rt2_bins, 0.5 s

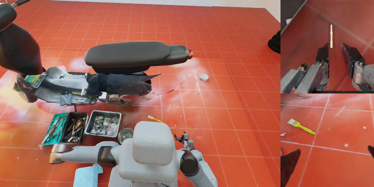R 303 -334 233, 78 22 -58, 27 -96 0, 101. L 151 400 43, 37 -27 -89, -77 -62 -13, 19. Camera -81 41 1512, 54 4 -84, 7 -100 1

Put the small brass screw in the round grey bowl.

0 128 128 128 128 128 128 0 136 122 106 128 128 128 210
